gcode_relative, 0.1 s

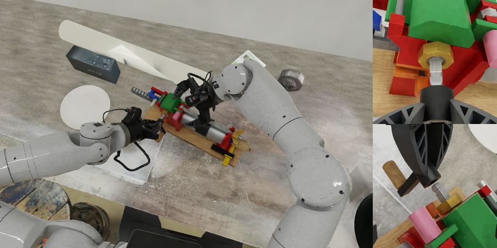R 473 69 188, -16 63 -76, 76 57 31, 89. L 422 149 137, 62 -42 -67, -27 -91 32, 24. Camera 105 -29 965, 38 9 -92, 23 -97 0

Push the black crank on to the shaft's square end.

T1 G91 G1 X0.0 Y0.0 Z0.0 A0.0 B0.0 C0.0 S89.5
T2 G91 G1 X2.7 Y-0.9 Z0.9 A0.0 B0.0 C0.0 S0.0
